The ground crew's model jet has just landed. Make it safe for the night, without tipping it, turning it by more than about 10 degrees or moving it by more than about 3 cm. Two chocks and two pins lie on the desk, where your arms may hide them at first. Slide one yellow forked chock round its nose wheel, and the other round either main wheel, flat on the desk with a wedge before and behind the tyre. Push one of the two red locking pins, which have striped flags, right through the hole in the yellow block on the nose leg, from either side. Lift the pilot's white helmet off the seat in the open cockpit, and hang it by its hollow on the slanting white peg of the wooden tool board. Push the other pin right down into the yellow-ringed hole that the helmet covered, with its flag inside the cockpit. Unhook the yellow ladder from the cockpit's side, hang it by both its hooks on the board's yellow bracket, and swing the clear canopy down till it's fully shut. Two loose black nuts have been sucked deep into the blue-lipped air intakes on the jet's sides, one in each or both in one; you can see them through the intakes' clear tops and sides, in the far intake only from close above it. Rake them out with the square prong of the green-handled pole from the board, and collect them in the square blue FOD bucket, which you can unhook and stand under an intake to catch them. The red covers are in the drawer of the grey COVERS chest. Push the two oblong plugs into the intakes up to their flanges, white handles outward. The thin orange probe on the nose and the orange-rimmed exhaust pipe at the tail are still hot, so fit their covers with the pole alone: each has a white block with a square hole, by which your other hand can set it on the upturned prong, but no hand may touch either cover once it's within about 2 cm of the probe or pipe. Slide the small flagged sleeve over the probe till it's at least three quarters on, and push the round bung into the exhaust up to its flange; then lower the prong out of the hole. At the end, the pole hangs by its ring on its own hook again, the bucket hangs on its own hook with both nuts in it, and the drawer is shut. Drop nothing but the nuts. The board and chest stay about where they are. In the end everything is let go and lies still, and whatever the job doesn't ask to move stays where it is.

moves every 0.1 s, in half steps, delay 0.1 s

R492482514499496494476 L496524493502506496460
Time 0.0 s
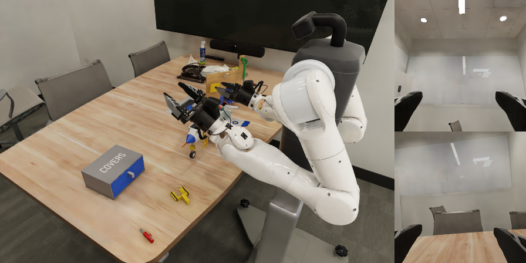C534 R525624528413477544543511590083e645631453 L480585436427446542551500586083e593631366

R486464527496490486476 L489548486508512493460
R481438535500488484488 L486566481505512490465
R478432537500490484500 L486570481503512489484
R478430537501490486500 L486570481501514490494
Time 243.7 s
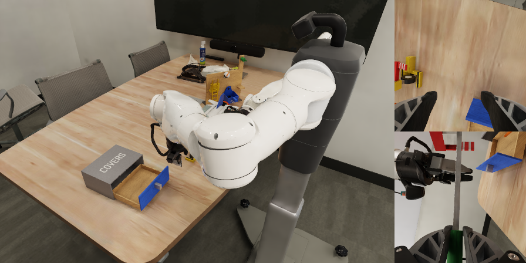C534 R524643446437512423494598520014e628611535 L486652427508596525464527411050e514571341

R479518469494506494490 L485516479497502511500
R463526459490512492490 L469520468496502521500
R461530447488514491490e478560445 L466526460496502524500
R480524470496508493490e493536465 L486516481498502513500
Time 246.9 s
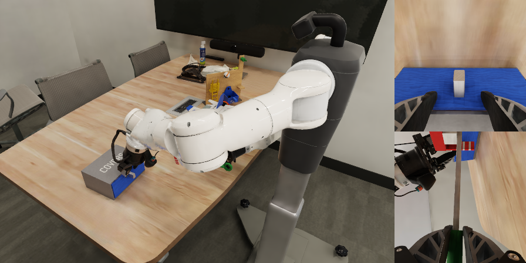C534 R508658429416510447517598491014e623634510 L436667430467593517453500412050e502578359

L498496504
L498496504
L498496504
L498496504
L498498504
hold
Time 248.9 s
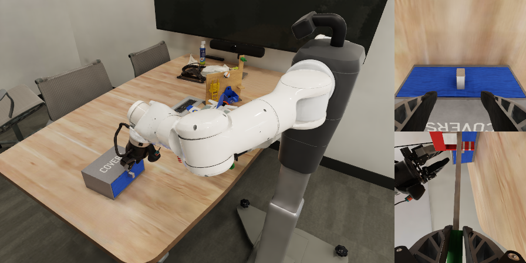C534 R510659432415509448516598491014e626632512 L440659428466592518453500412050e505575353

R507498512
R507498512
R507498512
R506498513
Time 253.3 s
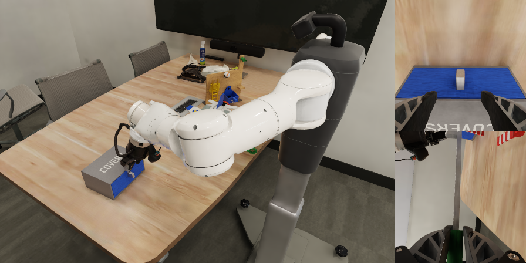C534 R534655450436522427504597525014e636610534 L440660428466593518453500412050e505575353

R517474532518488506490e517464516
R534470540523478507490e522446521
R520478532518488506490
R518476534518488506490
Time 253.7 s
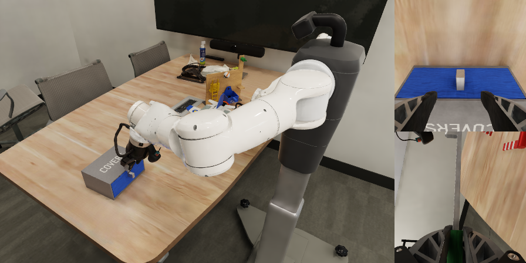C534 R540651457444530423496592539014e640599538 L440660428466593518453500412050e505575353

R533472543525480506490
R517478536518488506490
R518478534518486506490
R532476546526478505490
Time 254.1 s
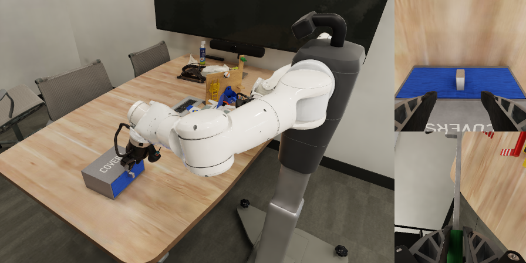C534 R545647463452539422489586550014e642590541 L440660428466593518453500412050e505575353

R516478537518488506490
R515478536518488506490
R528478551526480505490
R514482538519488505490
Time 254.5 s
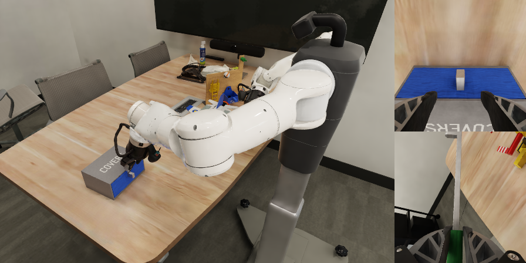C534 R551643472461551423480577561013e645581542 L440660428466593518453500412050e505575353

R514482538518488503490
R528480551525480503490
R512484539518488506490
R512486539518488503490
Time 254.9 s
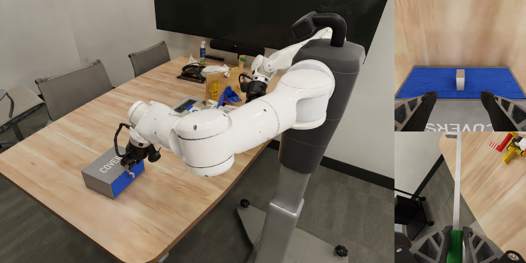C534 R556641480468561427472567568013e648575542 L440660428466593518453500412050e505575353

R524484555527480502490
R512486542519488505490
R510488543518490503490
R521488558525482503490
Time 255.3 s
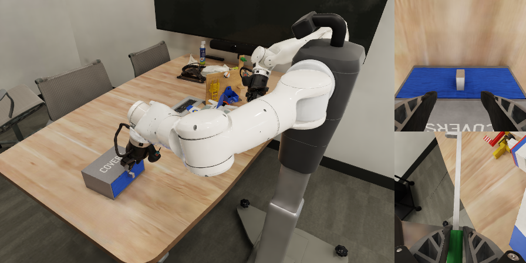C534 R560638488474570433463557573013e649570541 L440660428466593518453500412050e505575353

R508488544519488505490
R510490543518488503490
R520490560526482501490
R509490546518490503490
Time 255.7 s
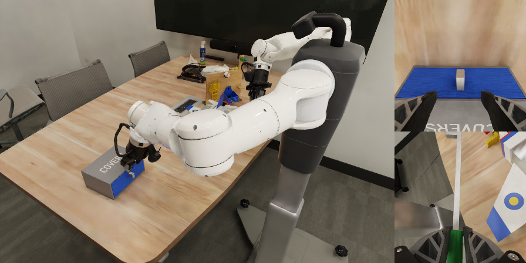C534 R564637499482581443452543576013e651567540 L440660428466593518453500412050e505575353

R505490544518488503490
R516492561526480501490
R507492542518488503490e501480497
R505494544518488503490e501476497
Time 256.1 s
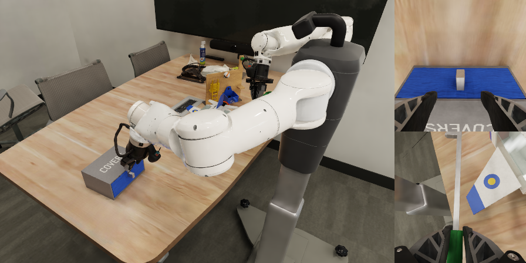C534 R567636509488588454444532576013e652565539 L440660428466593518453500412050e505575353

R516498561526480501490
R509496541517488501490
R510496543518488499490
R514498562528480500490
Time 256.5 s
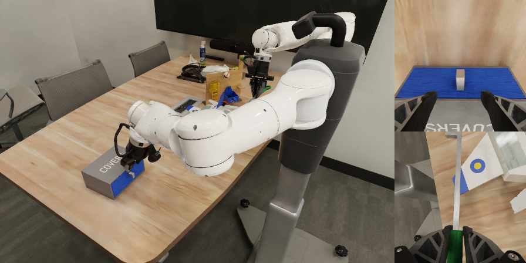C534 R569635518490593465437521574013e652561539 L440660428466593518453500412050e505575353

R506496541517488501490
R506498541516488500490
R510500562525480499490
R506498541516488500490e498474497
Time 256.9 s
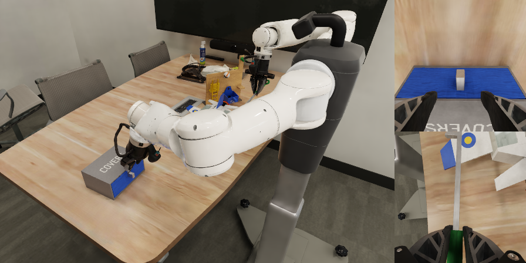C534 R572635531494598482427508568013e652559538 L440660428466593518453500412050e505575353

R506500541518488499490e497468495
R511502564528480500490
R509502569529476498490
R509504569530476496490
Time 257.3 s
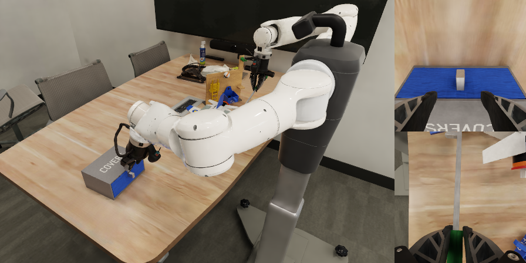C534 R573635543496600499419497558013e652554537 L440660428466593518453500412050e505575353

R505506567528478497490
R505504567529478498490
R506506564528476497490
R506508560528476497490
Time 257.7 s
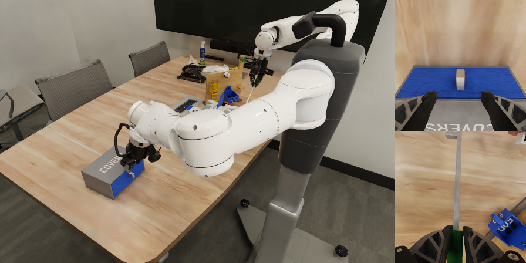C534 R574636558496598521410487541013e651550537 L440660428466593518453500412050e505575353

R505508558528476497490
R505508555527476495490
R502510553526476493490
R502510550526476493490
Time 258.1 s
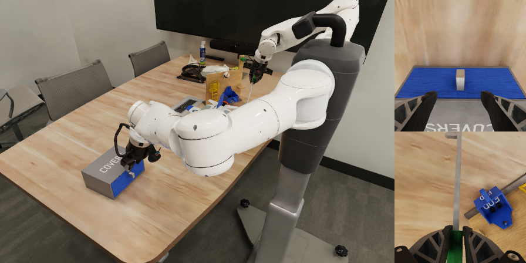C534 R574637571492591541404482521013e650546536 L440660428466593518453500412050e505575353

R501510548527476495490
R501510548527476495490
R503510543526476493490
R502508541526476493490
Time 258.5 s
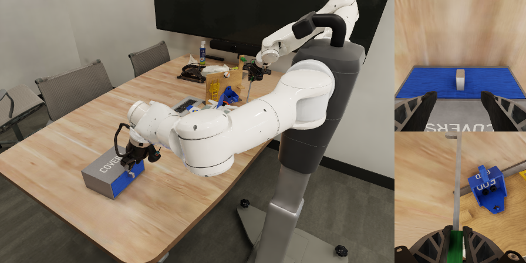C534 R573638582485580558401483499013e648544536 L440660428466593518453500412050e505575353

R500508538526476493490
R500508538526476493490
R499510533525474492490
R500508531525476492490
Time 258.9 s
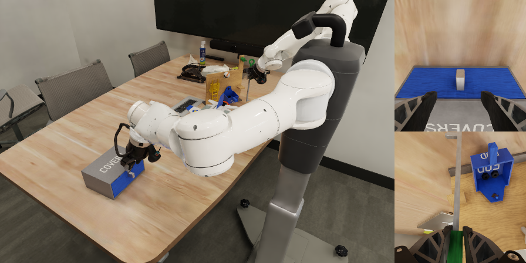C534 R572639590476568570403489477013e645543537 L440660428466593518453500412050e505575353

R499508526522480494490
R499506522516484495490
R500506519511488495490
R500504512508494498490
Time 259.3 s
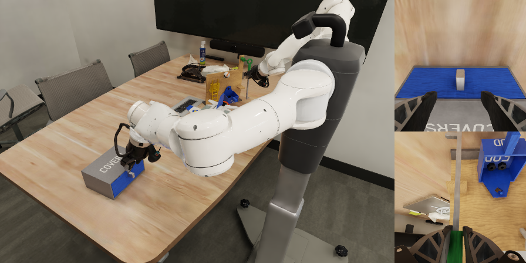C534 R571640595468559575407497463013e642543538 L440660428466593518453500412050e505575353

R498504508
R495502510
R492498514502498499490e492500502
R492498514e492500502
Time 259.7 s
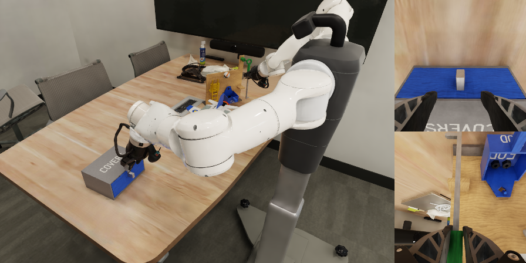C534 R571640598467556576408499460013e642545539 L440660428466593518453500412050e505575353

R496500512
R496500505
hold
hold
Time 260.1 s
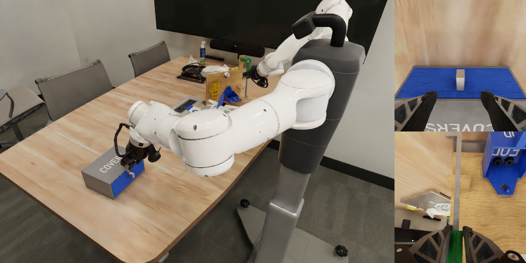C534 R570640600467556576408500460013e641545540 L440660428466593518453500412050e505575353

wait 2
R495500508500498500490
R492502517
R490502522
R489502521
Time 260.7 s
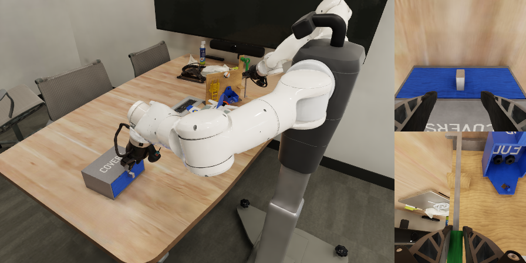C534 R569641601466556576409500459014e641546540 L440660428466593518453500412050e505575353

R494500513
R495502510
R494504513503498501490
R492502514
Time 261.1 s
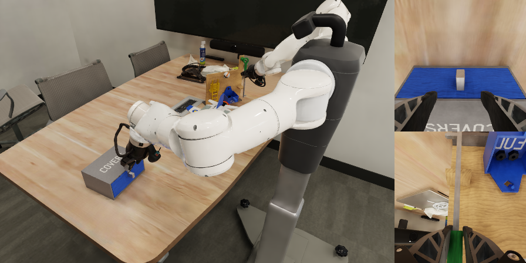C534 R567641605466556576409500459014e641549541 L440660428466593518453500412050e505575353

R496502509
R497506507
R498512504503500501490
R498510501
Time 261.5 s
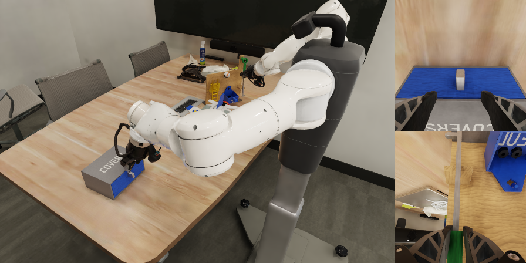C534 R567642606465555576409500458014e641551542 L440660428466593518453500412050e505575353

R500504500501500502524
R498500501501500502524
R501500502500500500518
hold
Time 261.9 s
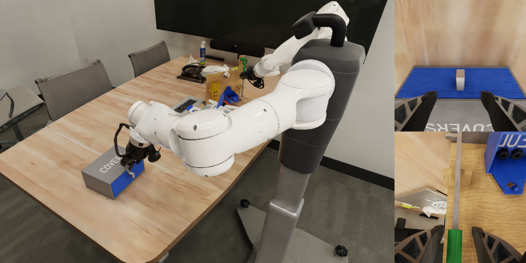C534 R566644606465554577409500459035e642553542 L440660428466593518453500412050e505575353

hold
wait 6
R507488484
R514478468
R513474459
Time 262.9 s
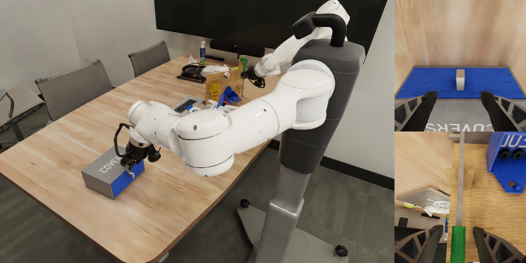C534 R568642605466554577409500459036e641550541 L440660428466593518453500412050e505575353

R516476460
R509486476
R501498490
hold
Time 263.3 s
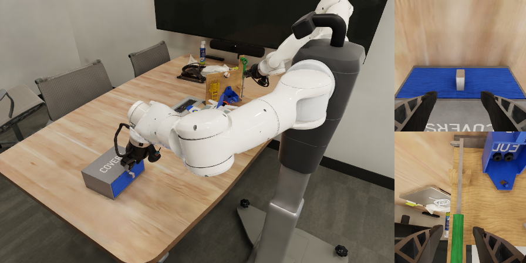C534 R570638599466554577409501459036e641543539 L440660428466593518453500412050e505575353

hold
hold
hold
hold
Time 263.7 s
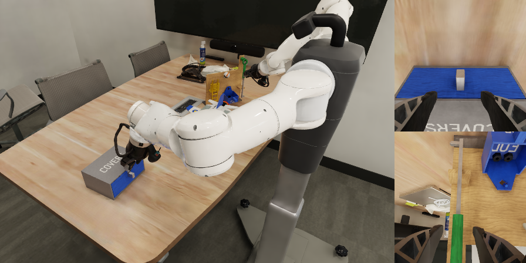C534 R570638599465554577409500459036e641543539 L440660428466593518453500412050e505575353

hold
hold
hold
hold
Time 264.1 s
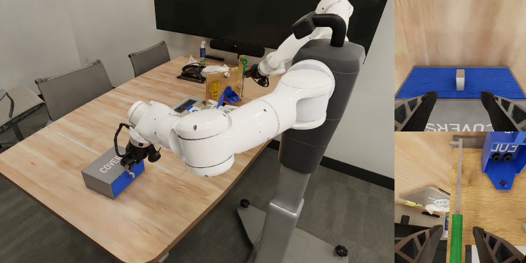C534 R570638599465554577409500459036e641543539 L440660428466593518453500412050e505575353

hold
hold
hold
hold
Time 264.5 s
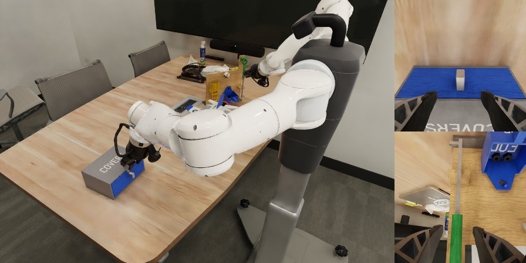C534 R570638599465554577409500459036e641543539 L440660428466593518453500412050e505575353

done
